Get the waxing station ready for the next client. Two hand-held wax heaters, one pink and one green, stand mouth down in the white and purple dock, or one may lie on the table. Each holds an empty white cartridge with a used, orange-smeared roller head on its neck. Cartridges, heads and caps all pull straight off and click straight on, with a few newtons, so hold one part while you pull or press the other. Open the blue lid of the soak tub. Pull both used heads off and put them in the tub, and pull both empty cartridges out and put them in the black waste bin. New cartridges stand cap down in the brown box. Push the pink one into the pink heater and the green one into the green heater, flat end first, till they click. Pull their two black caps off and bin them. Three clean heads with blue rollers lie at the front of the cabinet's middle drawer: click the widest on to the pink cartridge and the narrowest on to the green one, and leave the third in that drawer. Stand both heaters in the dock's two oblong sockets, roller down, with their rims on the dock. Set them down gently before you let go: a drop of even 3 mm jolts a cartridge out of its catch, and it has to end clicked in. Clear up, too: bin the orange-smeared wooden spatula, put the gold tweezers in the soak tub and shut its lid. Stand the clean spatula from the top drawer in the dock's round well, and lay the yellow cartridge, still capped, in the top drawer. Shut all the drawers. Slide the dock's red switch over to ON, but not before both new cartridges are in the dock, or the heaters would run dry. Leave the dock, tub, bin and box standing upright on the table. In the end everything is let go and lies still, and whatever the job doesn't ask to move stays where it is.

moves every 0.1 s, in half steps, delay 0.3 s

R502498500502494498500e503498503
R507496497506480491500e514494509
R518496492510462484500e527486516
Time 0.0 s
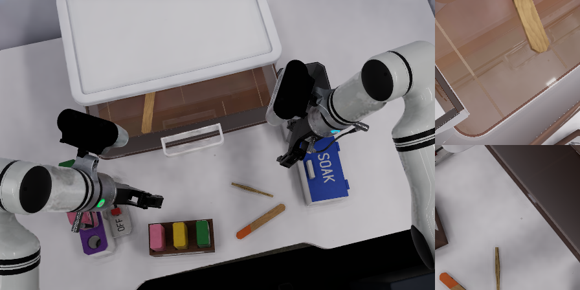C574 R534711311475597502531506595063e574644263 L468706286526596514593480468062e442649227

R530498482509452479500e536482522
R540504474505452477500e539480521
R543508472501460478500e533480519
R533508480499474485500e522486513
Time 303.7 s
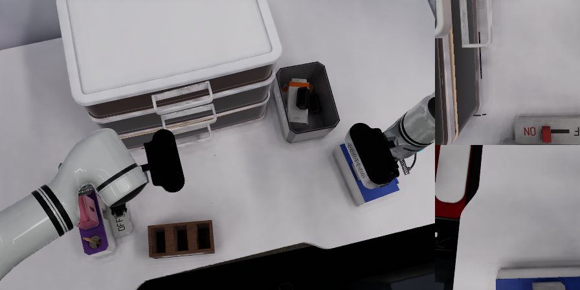C574 R574719303496600499466500594058e612621269 L452719290478597511527517405061e431623249

hold
hold
hold
hold
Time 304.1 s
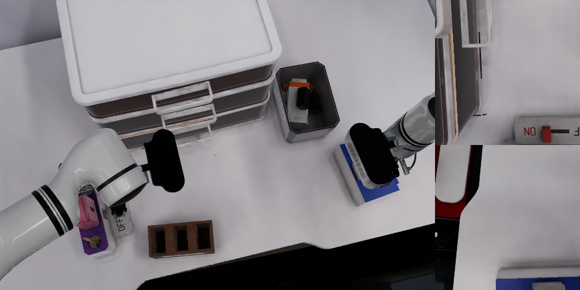C574 R574719303496600499466500594058e612621269 L452719290478597511527517405061e431623249

done
